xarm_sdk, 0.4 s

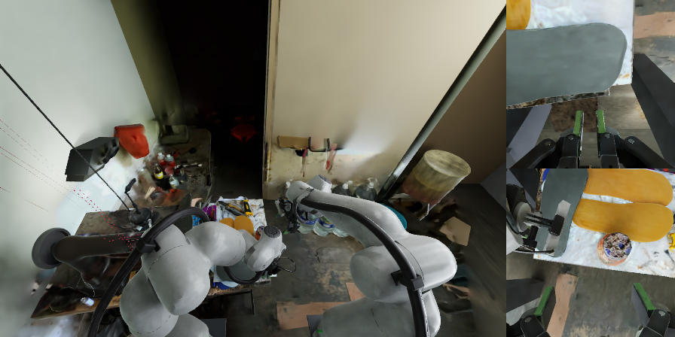R 425 -108 208, -14 50 -85, 96 27 0, 85. L 233 -26 70, -16 5 -99, -2 -100 -5, 14. Camera -114 42 1160, 71 -2 -71, -3 -100 -1
right.set_servo_cartesian([424.7, -108.4, 208.2, 180.0, -31.4, 105.8])
right.set_gripper_position(844)
left.set_servo_cartesian([232.6, -26.3, 69.6, -177.3, 9.4, -0.5])
left.set_gripper_position(139)

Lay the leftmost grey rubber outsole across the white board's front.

right.set_servo_cartesian([424.9, -108.6, 208.0, 180.0, -31.3, 105.9])
right.set_gripper_position(847)
left.set_servo_cartesian([238.4, 16.9, 157.0, -176.9, 9.0, -0.4])
left.set_gripper_position(773)
